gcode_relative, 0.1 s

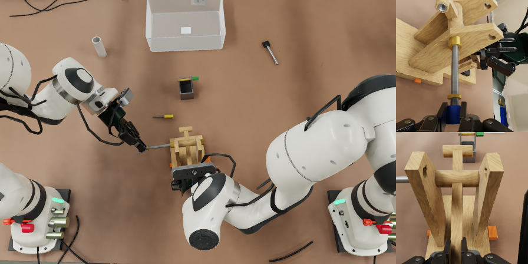R 98 22 122, 72 11 -69, 15 -99 0, 15. L 169 183 160, -57 -62 -54, -65 -6 76, 20. Camera -239 -15 1154, 42 1 -91, 0 -100 -1

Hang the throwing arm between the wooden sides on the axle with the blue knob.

T1 G91 G1 X0.0 Y0.0 Z0.0 A-0.1 B0.1 C-0.1 S0.0
T2 G91 G1 X0.0 Y0.0 Z0.0 A0.0 B0.0 C0.0 S0.0
